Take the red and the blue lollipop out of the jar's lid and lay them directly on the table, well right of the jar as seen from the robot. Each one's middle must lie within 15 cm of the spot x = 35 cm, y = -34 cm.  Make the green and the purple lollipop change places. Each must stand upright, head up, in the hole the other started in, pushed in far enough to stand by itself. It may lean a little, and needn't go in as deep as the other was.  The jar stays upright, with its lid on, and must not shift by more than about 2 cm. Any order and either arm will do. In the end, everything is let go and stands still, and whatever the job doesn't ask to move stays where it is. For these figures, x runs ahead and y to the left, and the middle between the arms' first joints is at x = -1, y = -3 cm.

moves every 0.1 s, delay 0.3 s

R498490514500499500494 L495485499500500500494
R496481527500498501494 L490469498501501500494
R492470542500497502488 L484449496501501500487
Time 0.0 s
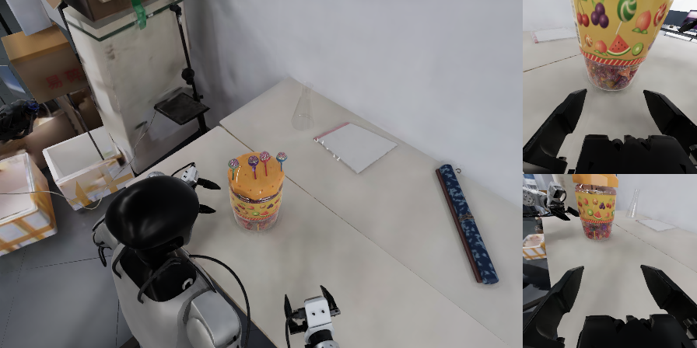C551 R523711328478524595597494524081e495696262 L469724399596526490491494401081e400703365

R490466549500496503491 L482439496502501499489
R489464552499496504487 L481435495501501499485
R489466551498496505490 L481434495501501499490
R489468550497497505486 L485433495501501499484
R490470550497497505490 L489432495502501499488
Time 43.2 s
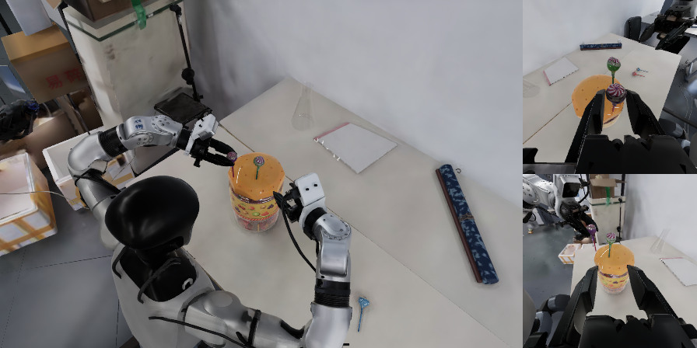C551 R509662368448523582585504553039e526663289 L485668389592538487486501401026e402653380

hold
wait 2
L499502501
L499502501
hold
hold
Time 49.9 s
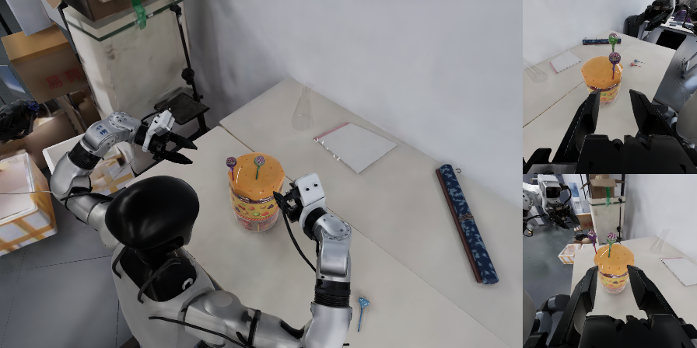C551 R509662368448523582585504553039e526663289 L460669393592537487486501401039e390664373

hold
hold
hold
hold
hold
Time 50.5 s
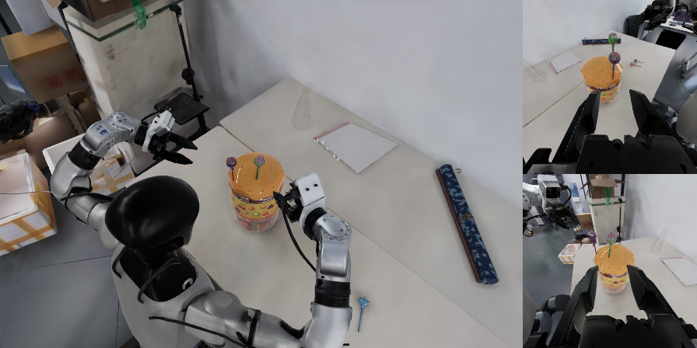C551 R509662368448523582585504553039e526663289 L460669393592538487485501401039e389664373

done
